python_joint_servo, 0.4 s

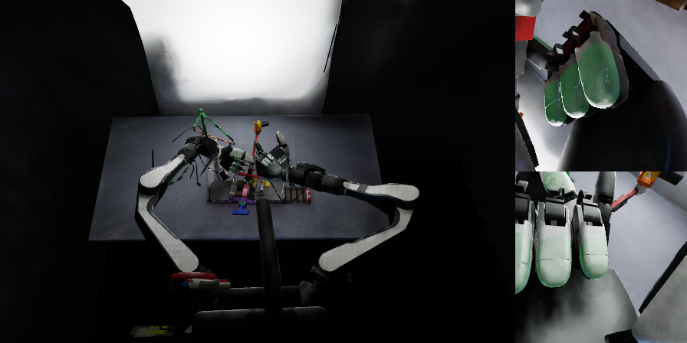R joints -31 -59 48 150 -1 -10, 483 -35 254, 99 7 13, -4 -71 71, 84, tips 25 124 70, 31 15 81, 15 70 -3, 30 67 -19, 44 66 -31. L joints 24 -86 105 -42 46 -7, 472 9 119, -20 -98 3, 22 -8 -97, 13, tips 8 -93 84, 7 -54 87, 16 -80 19, 36 -79 13, 54 -79 7. Camera -132 25 1203, 46 -3 -89, -1 -100 2
right.servo_j([-0.538, -1.023, 0.839, 2.618, -0.017, -0.181])
right.gripper.move(0.084)
right.move_thumb(0.025, 0.124, 0.070)
right.move_index(0.031, 0.015, 0.081)
right.move_middle(0.015, 0.070, -0.003)
right.move_ring(0.030, 0.067, -0.019)
right.move_little(0.044, 0.066, -0.031)
left.servo_j([0.419, -1.509, 1.826, -0.741, 0.805, -0.124])
left.gripper.move(0.013)
left.move_thumb(0.008, -0.093, 0.084)
left.move_index(0.007, -0.054, 0.087)
left.move_middle(0.016, -0.080, 0.019)
left.move_ring(0.036, -0.079, 0.013)
left.move_little(0.054, -0.079, 0.007)

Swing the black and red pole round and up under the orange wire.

right.servo_j([-0.620, -0.984, 0.858, 2.424, -0.106, -0.237])
right.gripper.move(0.089)
left.gripper.move(0.000)
left.move_index(0.007, -0.053, 0.087)
